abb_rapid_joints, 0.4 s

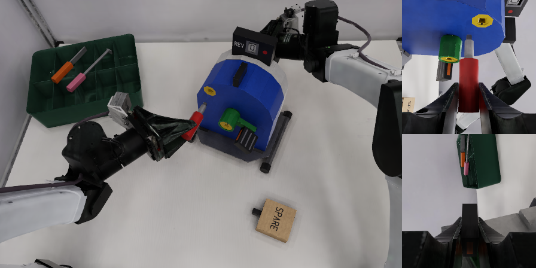R joints 12 134 101 8 -51 70, 529 -32 172, 39 88 -26, -10 -24 -97, 16. L joints -20 85 22 58 28 -89, 306 74 194, 66 -75 -6, 6 -2 100, 22. Camera -3 6 703, 50 7 -86, 4 -100 -5
T_ROB_R: MoveAbsJ [12.4,133.6,101.1,7.6,-51.3,70.5], vmax, fine, tool0;
T_ROB_R: g_MoveTo 16.0;
T_ROB_L: MoveAbsJ [-20.3,85.3,22.3,58.1,28.3,-89.4], vmax, fine, tool0;
T_ROB_L: g_MoveTo 21.7;

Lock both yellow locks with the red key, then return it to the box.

T_ROB_R: g_MoveTo 3.3;
T_ROB_L: MoveAbsJ [-20.4,85.3,22.7,60.9,27.7,-89.4], vmax, fine, tool0;
T_ROB_L: g_MoveTo 0.0;
